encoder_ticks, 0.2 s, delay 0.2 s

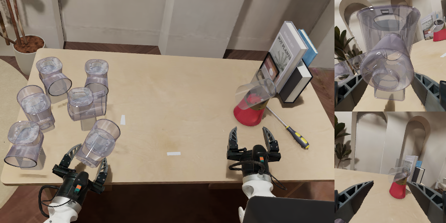R joints -107 -88 79 -110 -11 4 -13, 493 -152 168, 100 -3 1, -3 -98 17, 85. L joints 118 -70 -102 -95 -2 -24 -15, 414 312 72, 98 -21 -5, -21 -91 -36, 70. Camera -27 188 851, 63 -10 -77, 2 -99 14
828,1041,2951,796,1919,2091,1901,85,3393,1249,885,968,2020,1770,1874,70

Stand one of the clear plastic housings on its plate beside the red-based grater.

838,1078,3001,756,1972,2181,1973,85,3328,1225,957,960,2281,1787,1985,29
